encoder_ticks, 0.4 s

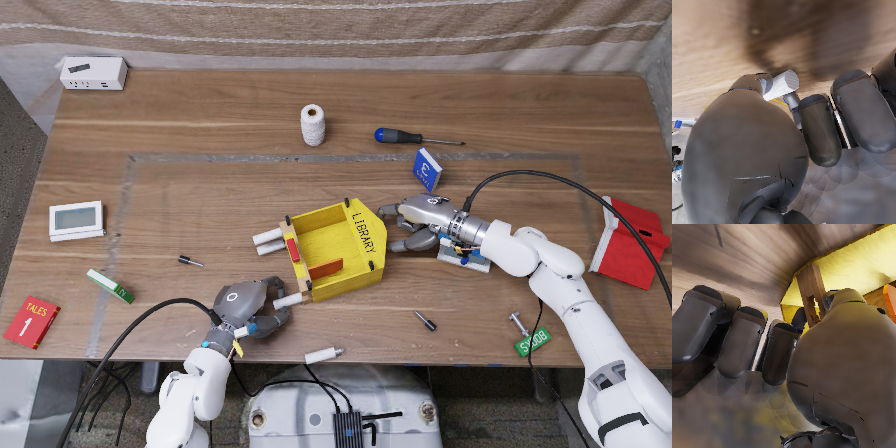R joints -29 -37 -39 -60 -22 42 14, 546 -75 43, -20 67 -71, -96 -28 0, 20, tips -34 -151 231, -31 -177 232, -14 -149 134, 6 -152 126, 27 -156 120. L joints 84 33 14 -123 47 17 -11, 415 127 18, 16 -48 -86, 95 31 0, 16, tips -37 154 229, -39 176 229, -9 137 133, 10 139 129, 36 142 125. Camera 108 25 1037, 43 -1 -90, -1 -100 0
1718,1623,1607,1370,1793,2529,2206,20,-34,-151,231,-31,-177,232,-14,-149,134,6,-152,126,27,-156,120,3008,2425,2207,646,2588,2240,1924,16,-37,154,229,-39,176,229,-9,137,133,10,139,129,36,142,125

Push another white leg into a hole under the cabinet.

1719,1623,1607,1372,1793,2530,2206,0,-34,-151,231,-30,-176,231,-14,-149,134,6,-152,126,27,-156,120,2997,2416,2223,646,2597,2250,1919,0,-37,154,229,-39,176,229,-9,137,132,10,139,129,36,142,125
